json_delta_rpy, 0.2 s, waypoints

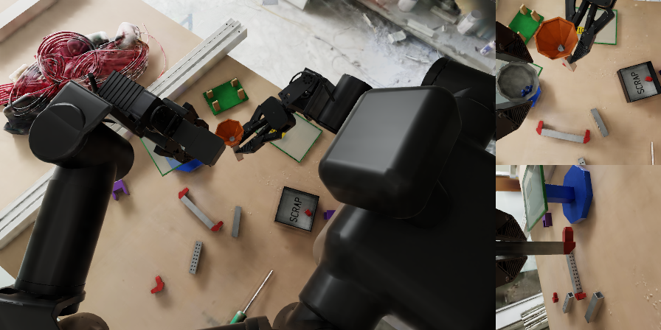R 324 -17 177, 30 79 -54, -91 41 9, 18. L 371 73 311, -9 -18 -98, -9 98 -18, 48. Camera 137 185 964, 17 -22 -96, -79 -62 0

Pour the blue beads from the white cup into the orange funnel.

{"right": {"position": {"x": 0.0, "y": -0.1, "z": -0.1}, "rotation": {"roll": 0.1, "pitch": 0.0, "yaw": 0.0}, "grip": 0.00}, "left": {"position": {"x": 3.0, "y": -30.1, "z": 18.8}, "rotation": {"roll": 1.7, "pitch": -4.5, "yaw": -9.0}, "grip": 0.05}}
